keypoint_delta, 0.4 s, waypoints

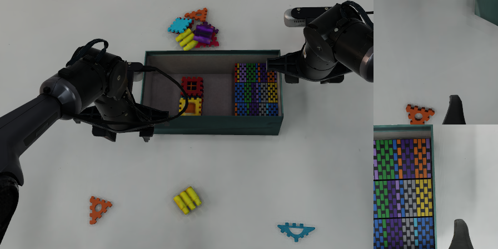R 172 714 405, 4 97 23, 100 -2 -6, 47. L -169 725 303, -2 100 -2, 100 2 -6, 57. Camera 856, -8 91 40, 100 8 0

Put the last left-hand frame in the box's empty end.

R529484471492500501501502501 L468492475506500505497501505
